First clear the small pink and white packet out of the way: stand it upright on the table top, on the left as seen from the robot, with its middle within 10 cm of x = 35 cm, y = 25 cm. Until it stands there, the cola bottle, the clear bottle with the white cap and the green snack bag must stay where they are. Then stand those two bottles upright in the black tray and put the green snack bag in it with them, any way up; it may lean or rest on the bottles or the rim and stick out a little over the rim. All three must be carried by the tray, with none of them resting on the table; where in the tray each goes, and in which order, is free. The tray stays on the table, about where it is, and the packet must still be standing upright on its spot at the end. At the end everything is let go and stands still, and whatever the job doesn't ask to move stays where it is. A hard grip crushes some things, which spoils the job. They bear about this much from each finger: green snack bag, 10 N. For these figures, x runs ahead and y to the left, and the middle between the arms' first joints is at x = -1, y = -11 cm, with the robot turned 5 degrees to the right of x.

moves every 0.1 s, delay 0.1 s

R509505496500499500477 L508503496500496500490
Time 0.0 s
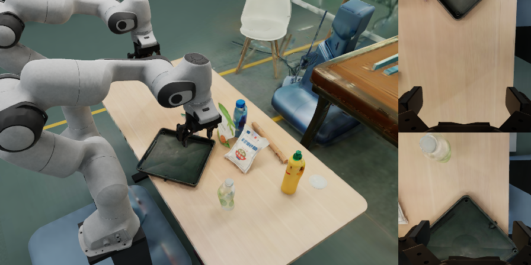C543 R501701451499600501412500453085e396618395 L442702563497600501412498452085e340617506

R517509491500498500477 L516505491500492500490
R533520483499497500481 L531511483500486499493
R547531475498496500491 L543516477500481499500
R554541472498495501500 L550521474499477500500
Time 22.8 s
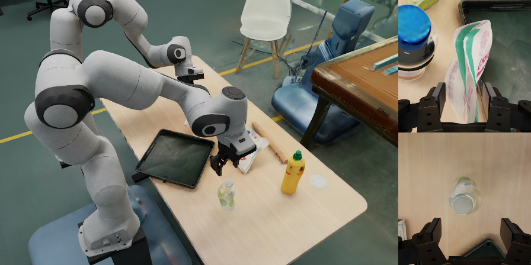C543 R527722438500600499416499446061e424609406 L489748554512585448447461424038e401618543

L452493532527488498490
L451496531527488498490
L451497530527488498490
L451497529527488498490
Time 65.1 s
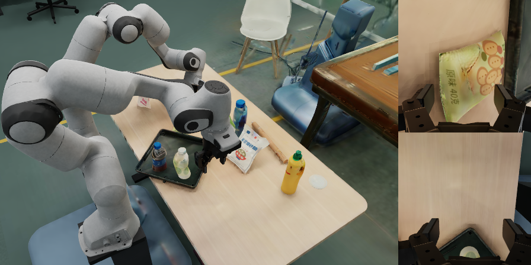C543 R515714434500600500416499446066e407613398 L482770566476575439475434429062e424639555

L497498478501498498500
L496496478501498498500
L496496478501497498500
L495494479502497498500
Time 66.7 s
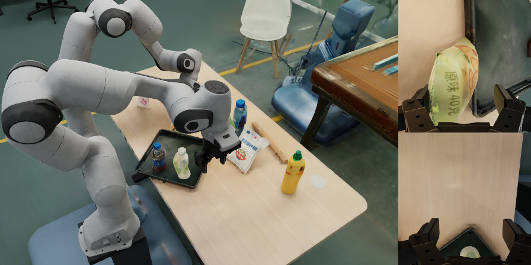C543 R515714434500600500416499446066e407613398 L477762550476576439472435429062e417629547

L501497493501495500500
L501497494501495500500
L502497494501496500500
L502497495501496500500
L502497495501496500500
L502497495501496500500
L502497495501496500500
L502497495501496500500
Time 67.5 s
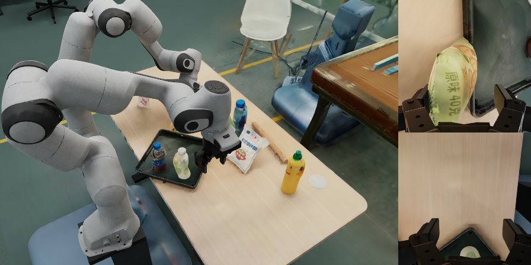C543 R515714434500600500416499446066e407613398 L476762550477576439472435429062e417628547

L501498495501496500500
L501499497
L500499498
hold
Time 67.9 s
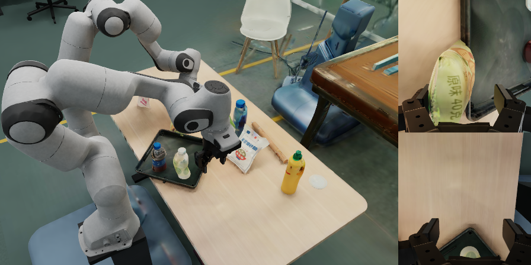C543 R515714434500600500416499446066e407613398 L477761549478576439474435429062e416628546

hold
hold
hold
hold
hold
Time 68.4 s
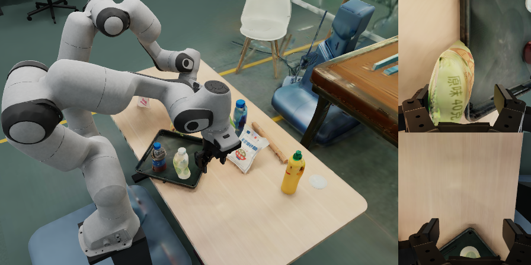C543 R515714434500600500416499446066e407613398 L477761548479576439475435428062e416627546

hold
hold
hold
L500500501500500500468
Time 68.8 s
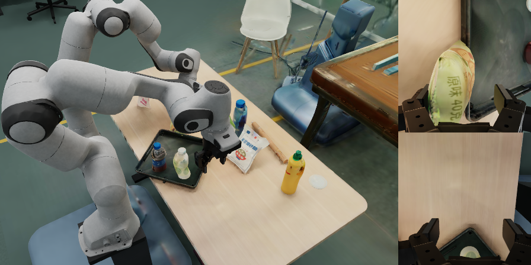C543 R515714434500600500416499446066e407613398 L477761549479576439475435428062e416627545

L500500501500500500468
L500500500500501500471
L500500500500501500480
L500500499500501500490
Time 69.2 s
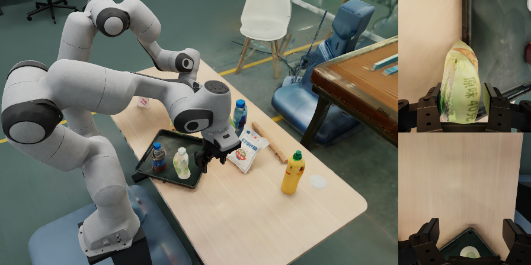C543 R515714434500600500416499446066e407613398 L477761549479576439475436428035e416627545

hold
L500489501
L501479503
L501467504
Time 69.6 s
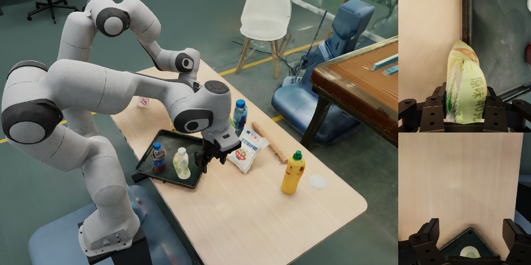C543 R515714434500600500416499446066e407613398 L477760549480577439475436427030e415627545

L500458504
L496461494
L492466483
L485479466499502503500
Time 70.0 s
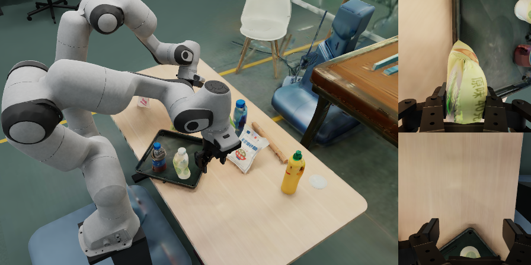C543 R515714434500600500416499446066e407613398 L479751549482577439475436427030e411623543

L481489454500502503500
L478495445
L480498442
L481499444
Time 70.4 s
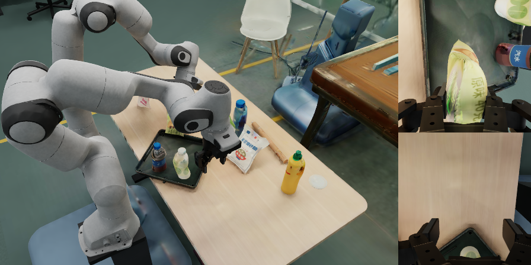C543 R515714434500600500416499446066e407613398 L475747537478576439475435428030e406619538

L481498447
L483502453
L485505458
L489515470
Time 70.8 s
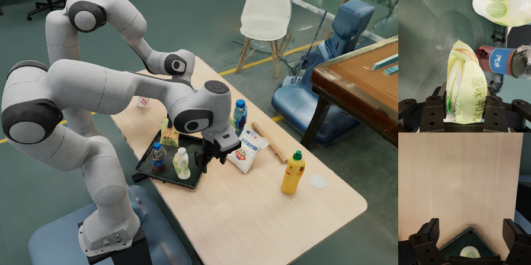C543 R515714434500600500416499446066e407613398 L470748520478576439475435428030e401616532

L493524479
L496528490
L500529495
L502526498
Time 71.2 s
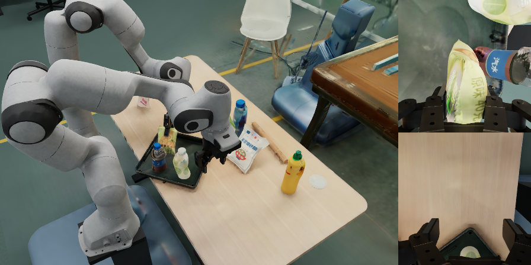C543 R515714434500600500416499446066e407613398 L466753514479577440477436427030e401616530

L504523498498502499500
L505516498498503498500
L506510497498503498500
L507506497498503498500
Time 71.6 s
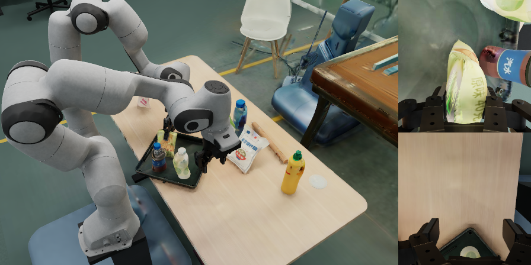C543 R515714434500600500416499446066e407613398 L465758514479577440477436426030e405617531

L507504497498502498500
L507504497498502498500
L507504497498502498500
L507504498498503498500
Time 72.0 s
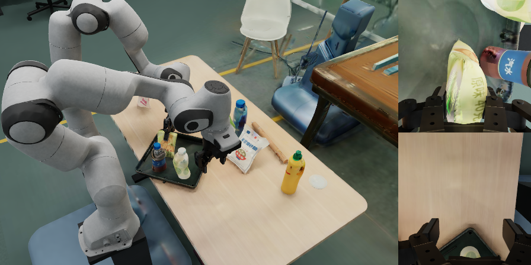C543 R515714434500600500416499446066e407613398 L466759514479577440477436426030e405618531

L506504498498503498500
L506504498498503499500
L506504498499503499500
L506504498499503499500
L506504498499503499500
L506504498499503499500
L506504498499503499500
L506504498499502499500
L505503500
L503502501
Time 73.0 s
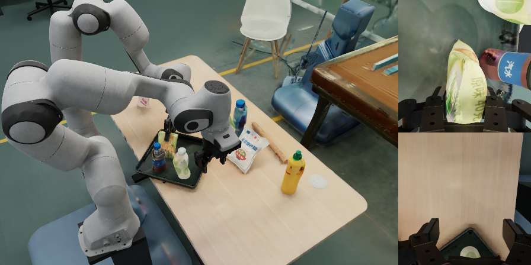C543 R515714434500600500416499446066e407613398 L467759513479577440476436427030e406618531

L501501502
hold
hold
hold
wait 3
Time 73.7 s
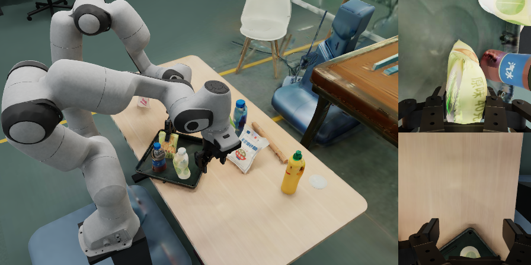C543 R515714434500600500416499446066e407613398 L467760513479577440475436427030e407619532

hold
hold
hold
hold
